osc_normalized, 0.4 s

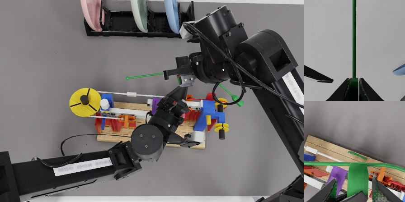R 316 -94 314, 41 29 -86, 29 -94 -18, 32. L 303 -93 277, 88 -48 3, 15 22 -96, 6. Camera -5 9 853, 42 -4 -91, 0 -100 4

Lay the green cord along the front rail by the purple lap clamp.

[-0.037, -0.027, 0.087, 0.000, 0.000, 0.000, 0.26, -0.004, -0.006, -0.005, 0.003, 0.001, -0.010, 1.00]
